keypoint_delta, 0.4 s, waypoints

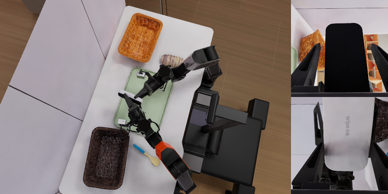R -28 1063 247, -79 0 -62, 1 100 0, 60. L -79 1061 252, -52 -1 85, 1 -100 -1, 74. Camera 1260, 2 97 23, 100 -2 0

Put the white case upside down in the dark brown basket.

R500500500500515501499484501 L500502501499534500500468499
